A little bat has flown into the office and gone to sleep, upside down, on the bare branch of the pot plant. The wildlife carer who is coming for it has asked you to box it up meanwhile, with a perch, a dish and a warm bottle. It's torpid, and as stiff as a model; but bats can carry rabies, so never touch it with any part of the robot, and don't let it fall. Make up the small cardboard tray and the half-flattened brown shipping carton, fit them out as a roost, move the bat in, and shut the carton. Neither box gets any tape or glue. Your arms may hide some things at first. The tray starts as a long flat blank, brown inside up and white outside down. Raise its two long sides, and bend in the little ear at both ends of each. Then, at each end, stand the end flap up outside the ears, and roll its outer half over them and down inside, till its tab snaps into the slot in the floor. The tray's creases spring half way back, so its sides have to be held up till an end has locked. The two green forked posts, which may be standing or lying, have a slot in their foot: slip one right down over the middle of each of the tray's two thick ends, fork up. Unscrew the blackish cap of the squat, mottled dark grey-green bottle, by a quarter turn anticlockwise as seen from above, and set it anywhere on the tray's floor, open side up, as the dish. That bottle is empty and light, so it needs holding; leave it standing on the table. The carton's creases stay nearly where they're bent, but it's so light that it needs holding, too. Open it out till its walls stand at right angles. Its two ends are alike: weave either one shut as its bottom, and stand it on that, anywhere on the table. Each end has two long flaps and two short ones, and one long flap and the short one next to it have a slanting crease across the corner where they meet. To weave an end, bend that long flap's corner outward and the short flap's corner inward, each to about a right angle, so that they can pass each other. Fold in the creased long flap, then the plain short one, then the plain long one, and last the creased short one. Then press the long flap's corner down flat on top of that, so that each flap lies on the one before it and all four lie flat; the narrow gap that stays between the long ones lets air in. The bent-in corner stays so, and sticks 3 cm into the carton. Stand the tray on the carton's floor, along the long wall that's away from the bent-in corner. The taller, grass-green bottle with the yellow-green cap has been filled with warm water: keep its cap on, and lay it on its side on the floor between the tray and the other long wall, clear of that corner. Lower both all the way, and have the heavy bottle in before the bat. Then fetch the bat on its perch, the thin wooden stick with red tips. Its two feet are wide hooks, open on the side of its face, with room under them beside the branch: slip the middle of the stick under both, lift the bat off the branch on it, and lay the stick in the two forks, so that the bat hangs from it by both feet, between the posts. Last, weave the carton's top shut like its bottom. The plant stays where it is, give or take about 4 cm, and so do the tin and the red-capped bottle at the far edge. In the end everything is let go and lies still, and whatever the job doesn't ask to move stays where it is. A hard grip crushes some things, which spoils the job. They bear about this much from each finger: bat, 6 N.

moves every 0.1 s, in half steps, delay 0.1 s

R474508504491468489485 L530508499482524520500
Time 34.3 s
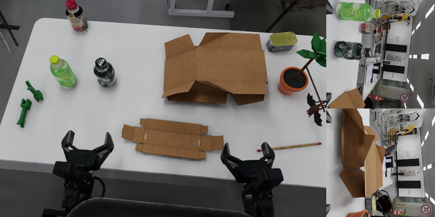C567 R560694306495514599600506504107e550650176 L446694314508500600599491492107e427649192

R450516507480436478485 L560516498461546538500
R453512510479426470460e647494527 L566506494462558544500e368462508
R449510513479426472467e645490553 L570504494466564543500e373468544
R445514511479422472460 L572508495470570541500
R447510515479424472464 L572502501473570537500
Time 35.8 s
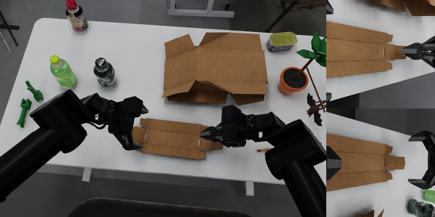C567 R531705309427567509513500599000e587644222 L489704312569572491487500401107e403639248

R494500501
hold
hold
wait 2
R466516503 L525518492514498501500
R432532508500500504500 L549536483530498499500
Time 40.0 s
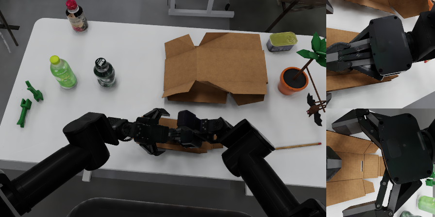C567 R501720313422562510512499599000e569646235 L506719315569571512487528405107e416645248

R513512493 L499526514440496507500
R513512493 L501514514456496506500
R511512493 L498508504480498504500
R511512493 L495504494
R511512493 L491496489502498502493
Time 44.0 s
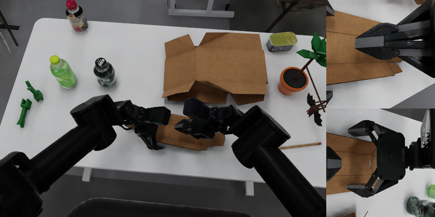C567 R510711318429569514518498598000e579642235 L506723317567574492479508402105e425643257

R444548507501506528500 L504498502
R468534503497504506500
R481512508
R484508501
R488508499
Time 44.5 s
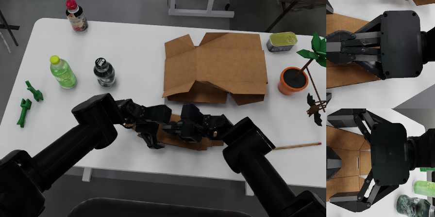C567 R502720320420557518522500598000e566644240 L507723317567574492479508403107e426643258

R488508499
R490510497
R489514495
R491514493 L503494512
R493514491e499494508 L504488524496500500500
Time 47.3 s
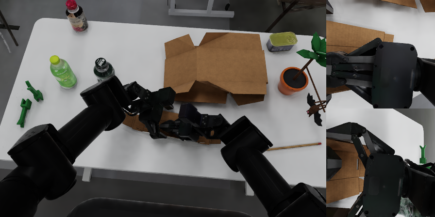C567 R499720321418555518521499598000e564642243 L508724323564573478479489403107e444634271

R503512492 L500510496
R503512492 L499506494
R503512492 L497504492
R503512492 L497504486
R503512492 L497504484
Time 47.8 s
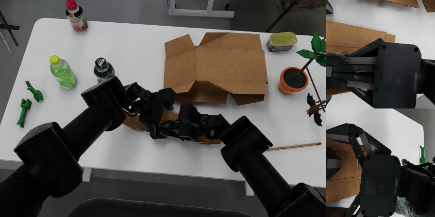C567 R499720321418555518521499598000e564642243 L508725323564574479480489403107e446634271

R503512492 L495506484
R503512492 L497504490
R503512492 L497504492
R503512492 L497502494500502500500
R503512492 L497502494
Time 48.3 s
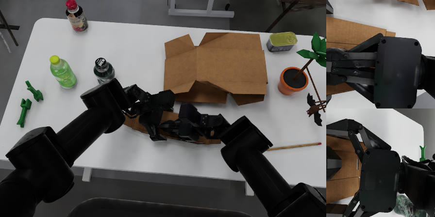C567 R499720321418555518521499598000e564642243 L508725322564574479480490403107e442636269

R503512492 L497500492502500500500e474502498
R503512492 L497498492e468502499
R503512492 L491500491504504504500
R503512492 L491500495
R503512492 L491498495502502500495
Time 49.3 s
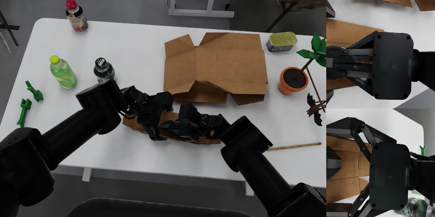C567 R499720321418555518521499598000e564642243 L507722322565574483479496402100e432637268

R503512492
R503512492
R503512492
R503512492
R503512492
R503512492
R503512492
R503512492
R503512492
R503512492
R503512492
R503512492 L507504507494500503507
R503512492 L511506515486500503507
R503512492 L516506517492500501506
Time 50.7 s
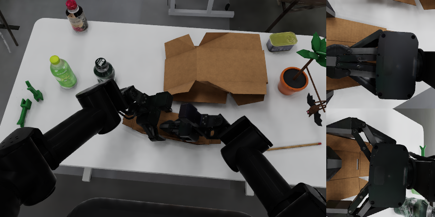C567 R499720321418555518521499598000e564642243 L507723322564574480479492403103e434636268

R503512492 L511508513
R503512492 L504510502
R503512492 L502510500
R503512492 L498502498500500500493
R503512492 L494498497500500502493
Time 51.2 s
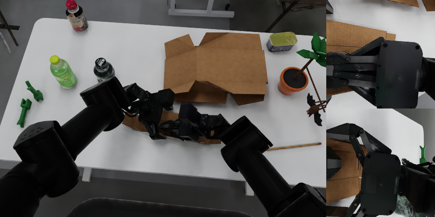C567 R499720321418555518521499598000e564642243 L508725323564574479479490403106e445633272

R503512492 L492492497500500500483
R503512492 L490492497500500500487
R503512492 L492494497500500500488
R503512492 L495500494500502500493
R505512491 L495498494498500500493
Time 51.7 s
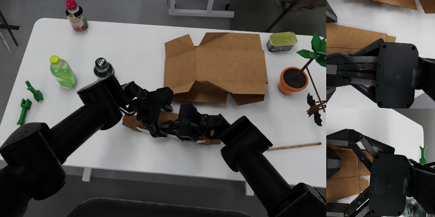C567 R499720321418555518521499598000e564642243 L506723324564574480479491403091e438635270

R505512491 L497496494498500500494
R505512493 L497494494504500500493e472498501
R505512493 L498494496508500497494e464498497
R505512493 L498492496510504497492
R506512495 L498490496508502497490
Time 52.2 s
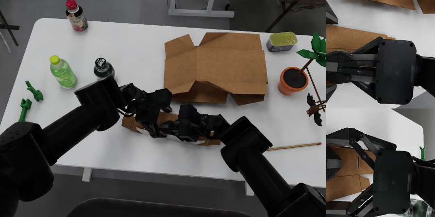C567 R499720321418555518521499598000e564642243 L506722323565574482480494402088e432635270

R506512495 L497488494508502499490
R505512493 L497488492508500499490
R505512493 L497494494504500498492
R503512494 L500498496500500498494
R503512494 L500502496498500500495
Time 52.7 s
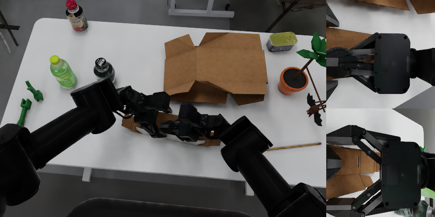C567 R499720321418555518521499598000e564642243 L505719323566574487479501402081e426635268

R503512494 L500502496
R503512494 L500502496
R503512494 L500502496500500500506
R503512494
R503512494 L500502496
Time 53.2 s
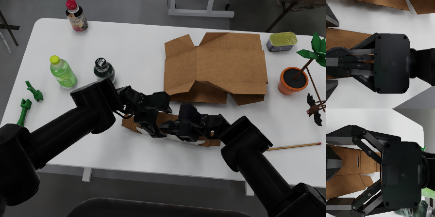C567 R499720321418555518521499598000e564642243 L505719323566574487479501402081e426635268

R505512493
R503512494
R503512494
R503512494
R503512494
R503512494 L497496490498502500490
R503512494 L495490484
R503506494 L492500481498502500484
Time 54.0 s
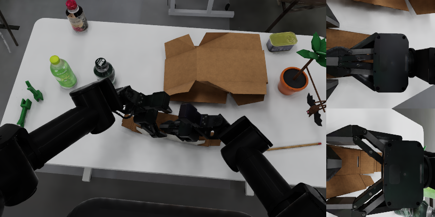C567 R499720321418555518521499598000e565642242 L505718322566574487479501402077e425635268

R503500494 L492512481498500500487
R523472490 L493518485498500502480
R543444488 L491516491498500502484
R550430493 L494504505502500500490
R544434494 L497500508
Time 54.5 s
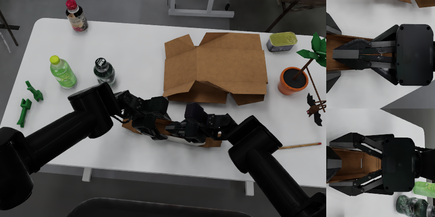C567 R506715318420557517521501598000e575643237 L504720318566574485479499402055e422636266

R551458487498498482516 L498500496502496502500
R559476485495496462516 L499500484502492502500
R557484485496494454529 L499500472500492500500
R557492483496494454520 L497498470500492500500
R556496481494494454528 L497498484
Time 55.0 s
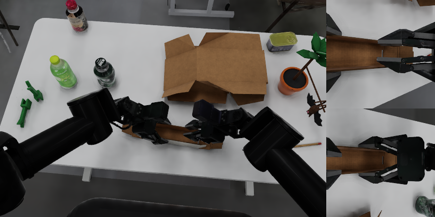C567 R521710313439578512520501598025e589638233 L504720314566574488483499401054e418637263

R556498481494494454519
R555498483494494454528 L499498508
R557500483494494452520 L499498508
R528494493498496474512 L499498508
R498490502502496496500 L499498508
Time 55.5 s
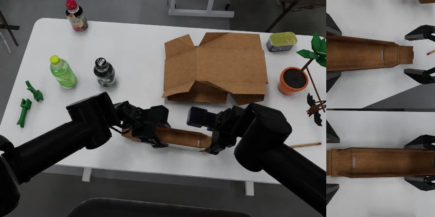C567 R538712307475597503517501599064e593632238 L504720312566574489484499401054e416637261

R494494505 L499498506
R494494505 L499498506
R496494504 L498498504
R496494504 L498498504
R496496502
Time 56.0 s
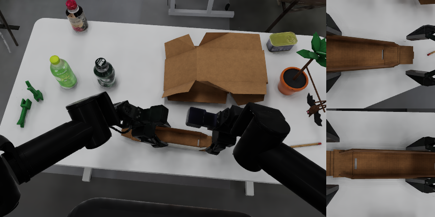C567 R538712307476597503515500599065e593631239 L504720313566574489484499401054e416637262

R496496502
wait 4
R500530500
R502560502
R497546494498500500481
R491514491498498500481
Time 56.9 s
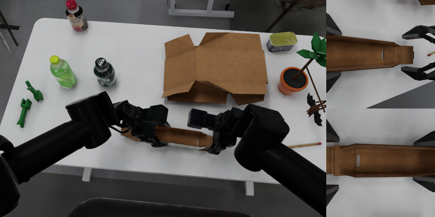C567 R539718309477597504516499599062e592632239 L503720313566575489485500401054e416637262

R488496497500498500472
R488496499500498500482
R486498501500500500479
R482500500498500500486
R478500500500498502489
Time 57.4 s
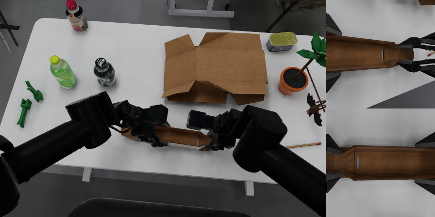C567 R539718308477597504516500599026e592633238 L503720313566575489485500401054e416637262

R476500500500498502495
R498478496504490504500
R518454494506484503500
R542460496520460504500
R542476498535436509500
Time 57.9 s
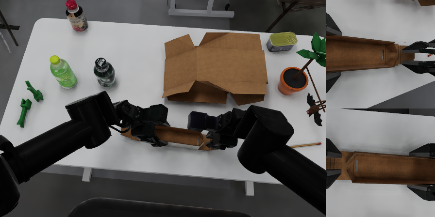C567 R539712308473596506505495600018e596630237 L503720313566575490485500401054e416637262

R545496488535430509493
R547502490535432507493
R546504494535430507493
R542504494535430509500
R544504496535432509500
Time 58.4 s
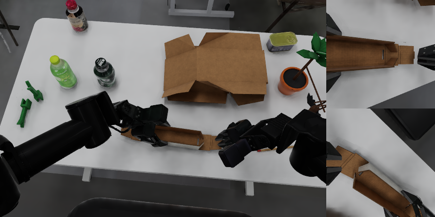C567 R546709306455588516447460574010e607621233 L503720313566574490485500401054e416637262

R544504496535432507500
R530512501535432509492
R518516502535430509492
R504542504523458512500
R489566507510484517500
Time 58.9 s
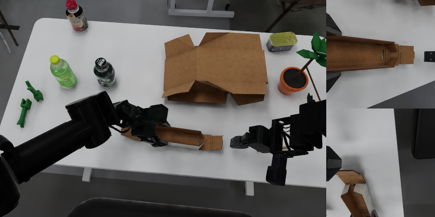C567 R555712305439578511424438516000e603618243 L503720313566574490485500401054e416637262

R470554499501496508500
R456522500
R448490505500498502514
R446478505500498502508
R448478505500498498518
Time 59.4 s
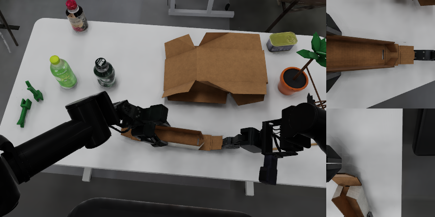C567 R548718306435575511426434512005e596621248 L503720313566574490485500401054e416637262

R456482504499498494512
R456490506500500496521
R452496506500500500514
R448502505500498500511
R440500505e472522505
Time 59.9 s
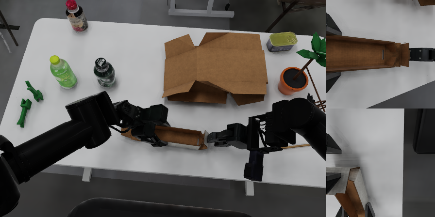C567 R539715308437577510424437512031e595622248 L503720313566574490485500401054e416637262

R446500505e474520502 L500502500500500500509
R450502503 L498504500500500500509
R468506501497500486500 L498504500500500500507
R478506500493500470500
R480504498495498466500
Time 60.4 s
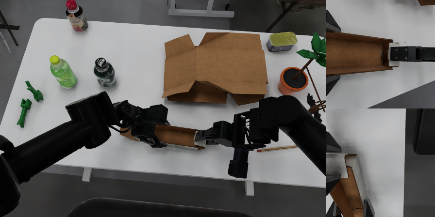C567 R531716309444582509419443513034e591625249 L503720313566574489485500401063e416637262

R482506498495496466500
R484508497495498466500
R484512497495498464500
R486514497495498464500
R488516497495496462500
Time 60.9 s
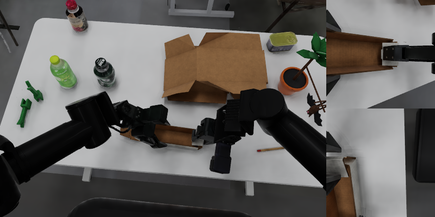C567 R530718310474596504405473516035e586626252 L503720313566574489485500401063e416637262

R493514495495498468490
R494512497496498476490
R500510496496498482482
R504506498497498484487
R504504498499500490487
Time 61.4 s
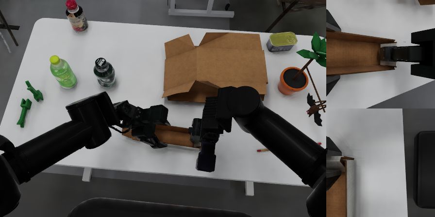C567 R531720309497600501401497515020e578627255 L503720313566574489484500401063e416637262

R498504496500500496491
R495504494500498500491
R498504496500498500495
R498502496
hold
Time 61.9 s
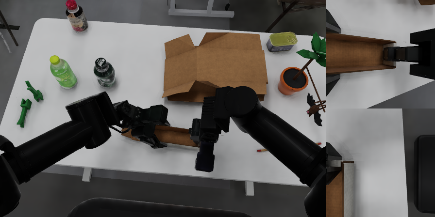C567 R531720309500600501401499515009e577627256 L503721313566574489484500401063e416637262

hold
R502504498
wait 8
L490466501
L480432502
L465430509503500508500
L453448512506502518500
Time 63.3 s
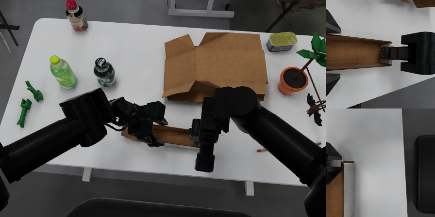C567 R531720309500600500401500515009e577627256 L500713313565575489485499401063e411635262

L437476516507502533500
L423498515508502547500
L421506513511502553500
L421506515511502553500
L461530508505502528500
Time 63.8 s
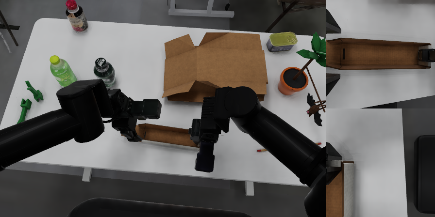C567 R531720309500600500401500515009e577627256 L480712316531595495486499401063e405628266

L498554504503502506500
L504542496500500500483
L501512492498500500483
L504496500500502500473
L506494501500502500482
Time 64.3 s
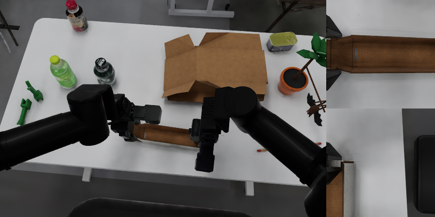C567 R531720309500600500401500515009e577627256 L477719317524597496485500401046e408629267

L510494501500500498478
L514496499500500498486
L516496499500500498489
L516496499500502500495
L494474501504508498500
